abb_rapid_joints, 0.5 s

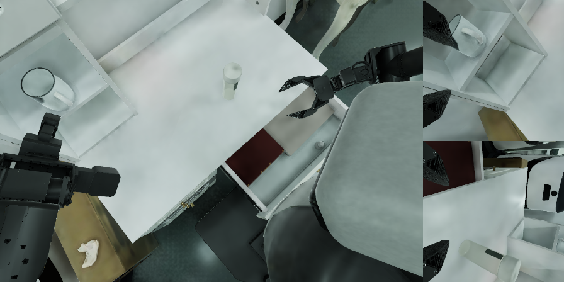R joints -30 -80 94 -83 -32 -56 11, 285 -280 82, 44 80 -40, 90 -38 21, 85. L joints 29 109 29 -123 -26 4 -50, 548 317 354, 68 2 -73, -41 84 -35, 71. Camera 195 137 865, 19 -17 -97, -67 -75 0
T_ROB_R: MoveAbsJ [-29.7,-80.4,94.0,-83.2,-32.3,-55.6,11.5], vmax, fine, tool0;
T_ROB_R: g_MoveTo 85.4;
T_ROB_L: MoveAbsJ [29.1,109.1,29.3,-122.6,-26.0,3.8,-49.9], vmax, fine, tool0;
T_ROB_L: g_MoveTo 71.0;

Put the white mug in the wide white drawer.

T_ROB_R: MoveAbsJ [-29.0,-80.2,93.0,-109.3,-48.5,-38.8,-18.8], vmax, fine, tool0;
T_ROB_R: g_MoveTo 92.0;
T_ROB_L: MoveAbsJ [36.8,136.3,34.3,-96.4,-27.6,-18.4,-40.3], vmax, fine, tool0;
T_ROB_L: g_MoveTo 66.2;
